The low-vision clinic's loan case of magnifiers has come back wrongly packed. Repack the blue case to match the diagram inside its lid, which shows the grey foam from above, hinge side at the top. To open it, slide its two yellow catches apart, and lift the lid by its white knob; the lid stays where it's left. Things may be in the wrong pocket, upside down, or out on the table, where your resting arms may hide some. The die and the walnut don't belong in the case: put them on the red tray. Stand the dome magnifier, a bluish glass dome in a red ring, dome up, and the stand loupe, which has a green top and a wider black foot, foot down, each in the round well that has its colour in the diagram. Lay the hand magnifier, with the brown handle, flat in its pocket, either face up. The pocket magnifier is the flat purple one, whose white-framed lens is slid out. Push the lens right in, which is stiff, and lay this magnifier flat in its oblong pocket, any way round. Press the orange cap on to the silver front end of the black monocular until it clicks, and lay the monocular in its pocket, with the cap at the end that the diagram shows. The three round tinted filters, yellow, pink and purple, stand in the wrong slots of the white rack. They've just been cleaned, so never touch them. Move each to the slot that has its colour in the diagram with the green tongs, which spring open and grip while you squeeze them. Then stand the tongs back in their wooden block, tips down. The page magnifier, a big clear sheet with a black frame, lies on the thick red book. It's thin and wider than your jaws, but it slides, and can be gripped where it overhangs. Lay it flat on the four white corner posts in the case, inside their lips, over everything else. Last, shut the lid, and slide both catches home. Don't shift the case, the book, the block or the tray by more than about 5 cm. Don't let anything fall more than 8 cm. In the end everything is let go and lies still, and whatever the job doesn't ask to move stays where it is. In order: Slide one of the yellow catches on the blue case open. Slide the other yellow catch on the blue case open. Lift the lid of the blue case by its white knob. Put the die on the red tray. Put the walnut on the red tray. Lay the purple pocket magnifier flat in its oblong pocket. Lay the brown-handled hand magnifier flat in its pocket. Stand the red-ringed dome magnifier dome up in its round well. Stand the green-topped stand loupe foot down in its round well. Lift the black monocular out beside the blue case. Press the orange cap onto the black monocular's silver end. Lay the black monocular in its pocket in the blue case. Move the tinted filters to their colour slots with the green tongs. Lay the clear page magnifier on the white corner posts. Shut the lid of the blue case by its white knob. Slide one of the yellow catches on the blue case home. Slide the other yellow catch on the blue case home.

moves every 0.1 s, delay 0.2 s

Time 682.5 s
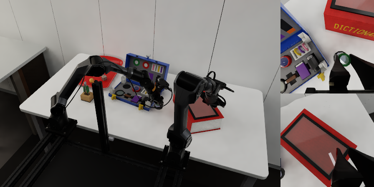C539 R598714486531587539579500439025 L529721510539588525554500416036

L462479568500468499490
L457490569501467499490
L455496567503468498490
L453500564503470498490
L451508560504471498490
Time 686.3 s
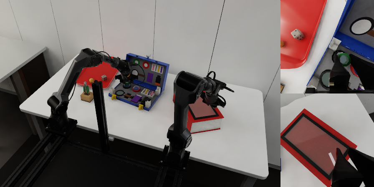C539 R598714486531587539579500439025 L480736568498586552600500504036

L499506499499500501505
L499506499
L498505499
L499503499
hold
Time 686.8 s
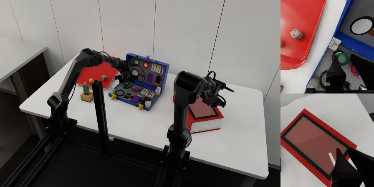C539 R598714486531587539579500439025 L480738568498585552600500503045

hold
hold
hold
hold
hold
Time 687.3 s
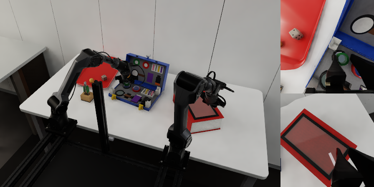C539 R598714486531587539579500439025 L480738568499586552600500503045

L498488498
L496477495
L504467488498501501505
L513464482496502503505
L531472465489508505505
L544480452484514505500
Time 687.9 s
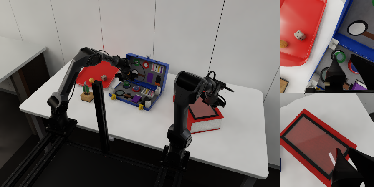C539 R598714486531587539579500439025 L481730565498587550600501502049

L550493440480519505500
L550506435478520505500
L544515435479521504500
L539518437480520503500
L529515449484517502500
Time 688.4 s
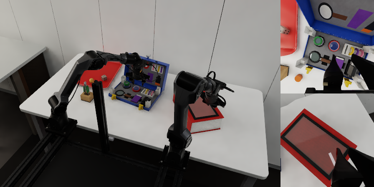C539 R598714486531587539579500439025 L502726544502596527597504478051

L522510461488513501500
L511505478493507500500
L504501491497503500500
L500500498
hold
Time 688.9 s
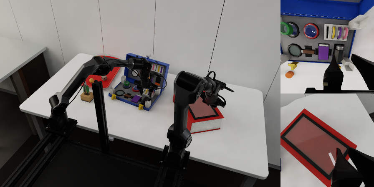C539 R598714486531587539579500439025 L511731530505599511592500462051

hold
L498511502498505497500
L498523505497510493500
L499530504497508494500
L501530506499504495500
L502520504
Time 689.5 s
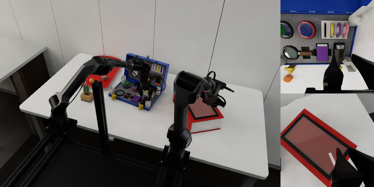C539 R598714486531587539579500439025 L510736529509599506589495454051

L501512501
L501505501
L501503501
L500503501
L500502501
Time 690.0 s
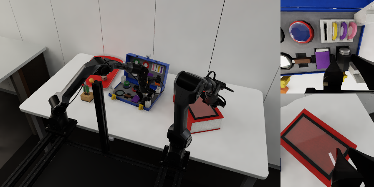C539 R598714486531587539579500439025 L510741530510599506588493454051

L500502501500500500473
L500501501500500500473
L500501501500500500485
L499501501500500500488
L499501501500500500488
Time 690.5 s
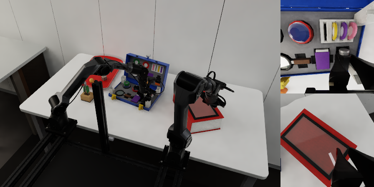C539 R598714486531587539579500439025 L511741530511599506588493454037

L500501501500500500488
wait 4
L500488500
L500475500
L493467496501505501490
L488459493501511500490
L475466485502526500490
L464477477503538500490
L458487473503545500490
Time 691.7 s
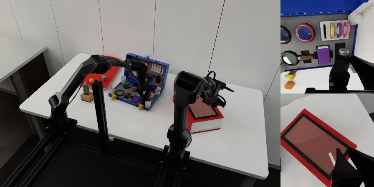C539 R598714486531587539579500439025 L507733528511599505582494443037

L459489474504547499490
L464490476504548498490
L467491477504548498490
L472495480504548498490
L475498481504548499490
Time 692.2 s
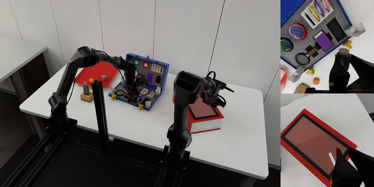C539 R598714486531587539579500439025 L490731517512599499529495405037

L480501483504549499490
L484504484504549499490
L487507487503549499490
L488509488503549500490
L491515489503543500490
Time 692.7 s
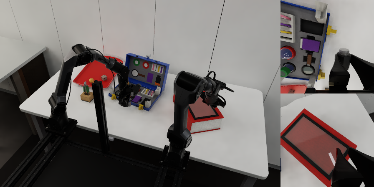C539 R598714486531587539579500439025 L481733510510599494462498407037

L493522489502537500490
L495524492501522500490
L497521495500511500490
L499512496500503500490
L500504497
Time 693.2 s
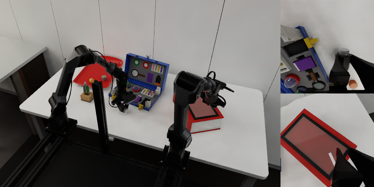C539 R598714486531587539579500439025 L479742508508599492426500433037

L500500497500501500514
L500500497500501500506
L500500496
L498500496
L498500496
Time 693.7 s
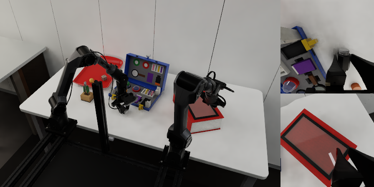C539 R598714486531587539579500439025 L479743508509599493426502433043

L499500498
hold
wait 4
L499486501
L498474502500499500500
L488469508500497501504
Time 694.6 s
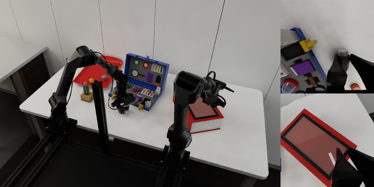C539 R598714486531587539579500439025 L479742507508599493425501434043

L478470513500494502500
L456482524502488503509
L437494530502483505507
L434501529502481505500
L442503527503482504500
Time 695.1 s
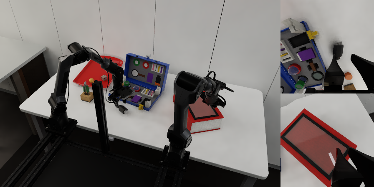C539 R598714486531587539579500439025 L468733512508599493433500426052

L450503526504480503500
L452503525504477504500
L459504524504477504500
L464504523504477504500
L478502516503485503500
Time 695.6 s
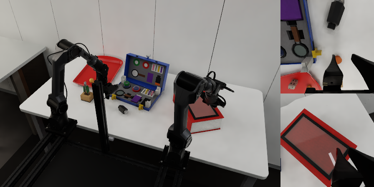C539 R598714486531587539579500439025 L446735521503600497458499409052

L488500509502492502500
L495499505501498501500
L497500503
L497500503
L497499503
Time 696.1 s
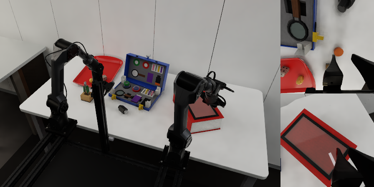C539 R598714486531587539579500439025 L441735524501600499470500405052

L498499502
L498500502
L499500502
hold
hold
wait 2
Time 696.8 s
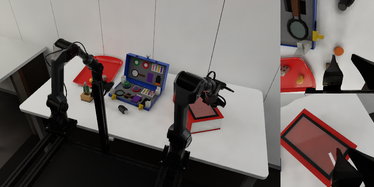C539 R598714486531587539579500439025 L441735524501600500470500405052

L501511501
L501522502501499500500
L501529501
L500530499
L499521497
L499512497
L499506497
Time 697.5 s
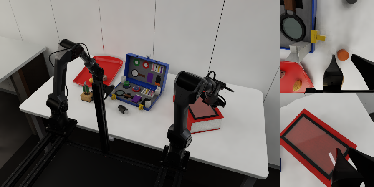C539 R598714486531587539579500439025 L441744526501600501471502404052

L499504497
L499504497
L498504497
L499503497499501500471
L499502498499501500471
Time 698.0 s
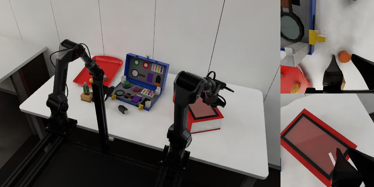C539 R598714486531587539579500439025 L441745526501600501471501404052

L500501499500501500484
L500501499500501500488
L500500499500500500488
L500500499500500500488
R485502503498495500511 L499487499
R471504506496490500511 L499474499
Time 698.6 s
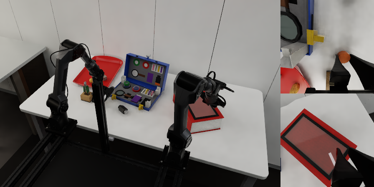C539 R598714486531587539579500439025 L441745525501600501471501404035

R448506510494484500521 L495460488504492493490
R434506510492479500516 L491453477509483487490
R427507511491477500508 L489453466513475481490
R425507511491476499500 L490456464516470477490
R425507511491477499500 L491459468517470476490
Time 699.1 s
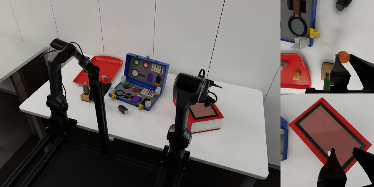C539 R578716491521590539591496459051 L438732518510599510482511402035

R426508511491477499500 L492461471517472476490
R427510511491477499500 L494468476513476480490
R427511513492476499500 L494473481511480484490
R427512514492476499500 L496483490507487491490
R427513514491476499500 L497491496503493496490
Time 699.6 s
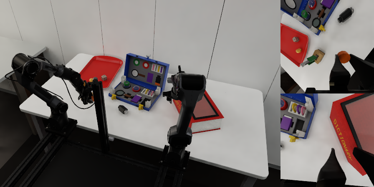C539 R547719496509594534600493494051 L433718504529588538524532408035

R427513513491477499500 L499495500501497498490
R426514512491477499500 L500496501
R426516511491476500500 L500497501
R426517511492476500500 L500498500
R427518511492476500500 L500498500
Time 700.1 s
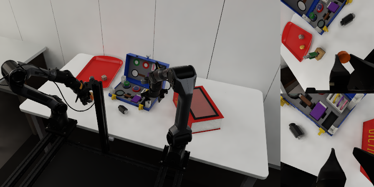C539 R516725504500597524596493529051 L432716503529586542528534410035

R427518511491476499500 L500498501
R430518509491477499500 L501498501
R434517507491478499500 L501498501
R448513504493482500500 L501498501
R461510502494486500500 L501498501
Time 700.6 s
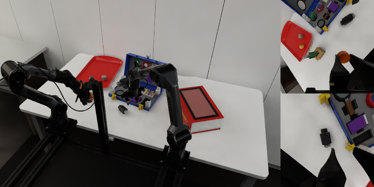C539 R486733511493599513581498559051 L432716503529586542530533411035

R479505499496492500500 L501498501
R490502497498496499500 L501499501
R497500496 L501499501
R498499496
R498499496
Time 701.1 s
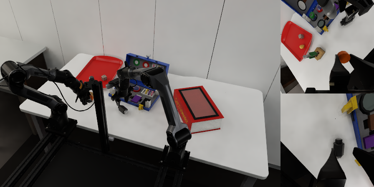C539 R477736512492599508573500568051 L432716503530586542530533411035

R498499496
R499499497
hold
hold
hold
R500510504
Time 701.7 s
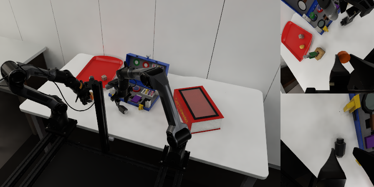C539 R476736511493599507573500568051 L432716503530586542530533411035

R500522507501502500500
R500529507
R500530507
R501521506
R502513505
R503507504
R503505504
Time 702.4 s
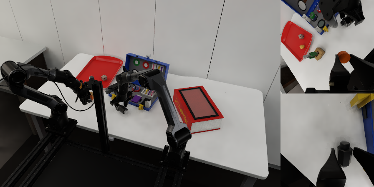C539 R475745511493600507574501568051 L432716503530586542530533411035

R503504504
R503504503
R503504503501500500472
R503504503501500500472
R502503502501500500485
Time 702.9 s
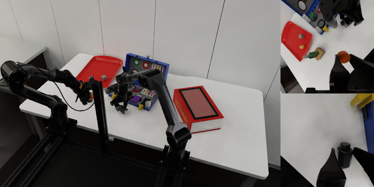C539 R476745512493599507574500568039 L432716503530586542530533411035

R502503501500500500488
R502502501500500500488
R502502501500500500488
R502502501
R501502501
R501502500
R501502500
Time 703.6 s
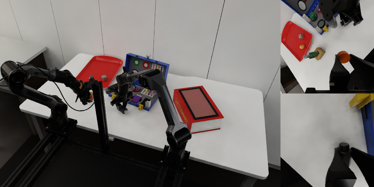C539 R476745512492599508574500567036 L432716503530586542530533411035

R501502500
R501502500
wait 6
R500488497
R499474495
R507468492494514503490
R515461490489527506490
R518460488486540510490
R517463486485545512490
R515466485485547513490
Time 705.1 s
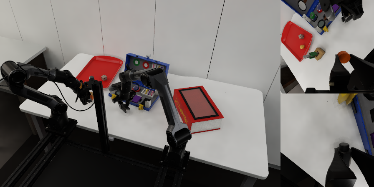C539 R482740511491600501587507548036 L432716503530586542530534411035

R514468485484547513490
R514468486485547513490 L513500502500502497490
R513468487485546513490 L527500503500504493490
R513468487485546514490 L547500503500506487490
R513468487486546514490 L560501500499507483490
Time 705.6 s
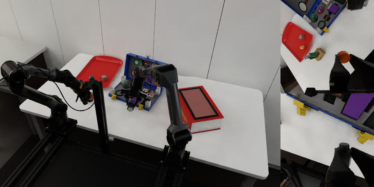C539 R491734505475596491595523480036 L435715504533584543529534411035

R513468488486547514490 L570500494498507478490
R512469490487547513490 L575499490498507474490
R512483492487546513490 L575500485498506475490
R512496492488545513490 L574500482498505477490
R506509495492533511490 L567502482499504481490
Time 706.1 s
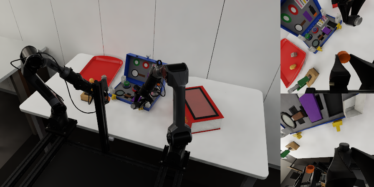C539 R499728500457590493558521421036 L462717501559573535527523406035

R500514499496522508490 L561503482499503484490
R495504504500510506490 L547503485500501488490
R493496504502504504490 L536503488500500491490
R492489503502500504490 L520502493500499495490
R491488502502500503490 L509502497
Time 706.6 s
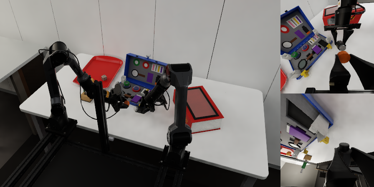C539 R503736498451587501528516405036 L486719495575559531526517405035

R491488502502500503490 L502501499
R491488502502500503490
R492489502502499503490
R494491501
R495493500
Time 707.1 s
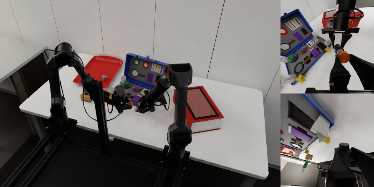C539 R503735499449586502526518405036 L488720494576557532527517405035

R496495500
R498497500
R499498501
hold
hold
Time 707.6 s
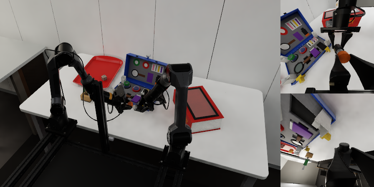C539 R501734499448586502527519406036 L488720494576557532527517405035

hold
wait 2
L503504502500500502490
L506509504
L509509505
L508509506
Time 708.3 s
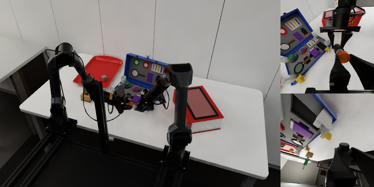C539 R501733499448585502527519406036 L489721494575558532527517405035

L509505506
L508504505
L508504504
L508504504
L508504504
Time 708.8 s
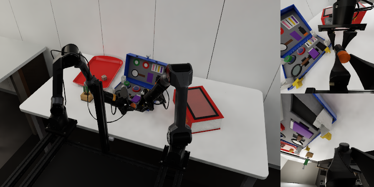C539 R501733499448585502527519406036 L492724496574559532527518405035

L508505504
R498500499 L506504503
L503502501
R498500499 L502501501
R498500498 L502501501
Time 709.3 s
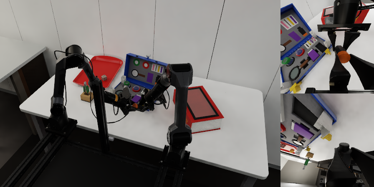C539 R502733500448586503527519406036 L494725497575558532527518405035

R498500499 L502501501
R498500499 L502501501
R498500498
R498500498
R498500498
R498499497
R498499497
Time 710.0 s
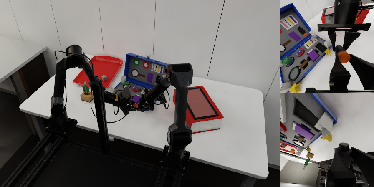C539 R502734500449586504527520406036 L494726497575558532527517405035

R498500497
R498500497
R498499498
R498499498
R498499497 L500500500500500501520
R498500498 L500500500500500501520
L499500500500500500513
R508502508502504498490 L496502500
R510502509502504498490 L485495495500500501500
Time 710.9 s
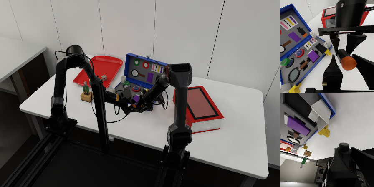C539 R499733497446584499530518406036 L495725498575558532527517405053

R509502508502504498490 L474487489499500502500
R507502507502503498490 L472473506497495504494
R505502505501502498490 L475463525495491506494
R498488502500500498490 L475452544494486505494
R493474501500498498490 L475443553495484503500
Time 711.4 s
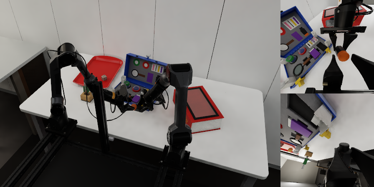C539 R500733499447585502527519406036 L488718499572561533529516406049

R490458509504490493490 L462448550492483508500
R488449514506481488490 L449457544489483514500
R495462525510472481490 L439468542487482516500
R504478532513467476490 L436473542487480515500
R513495540514466472490 L434480543486477513500
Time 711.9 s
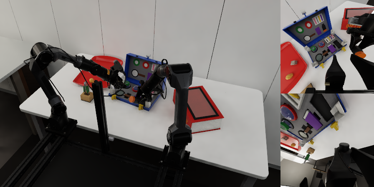C539 R498718506456590503543524413036 L473698520554573541551510415046

R518505545513467469490 L432485542486476513500
R523521547511470469490 L426489532484475511500
R527533548510474469490 L422494523482473510500
R528549534504481476490 L422510512480472508500
R527558521500488483490 L424524506479472508500
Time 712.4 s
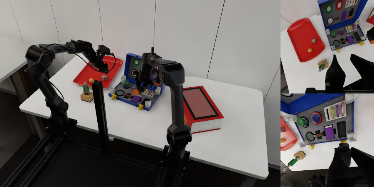C539 R505721526491599511582514444036 L443690537526588539577506437046

R518551511499493491490 L440543502482476506500
R511541508500497495490 L455555500485480504500
R506524504500498497490 L473554496490487502500
R503513501 L485546495494491501500
R502506500 L493526497498495501500
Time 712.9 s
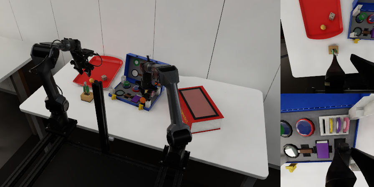C539 R512739531504599510588501452036 L419706539508597522594501465046

R501505500 L498512499
R501504500 L499504500
R501504500 L500503499
R501504500 L500503499
R501503500 L500503498
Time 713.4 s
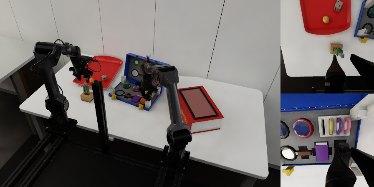C539 R513740531505599510588501453036 L418712538506598520595501469046

L499502498
hold
hold
hold
hold
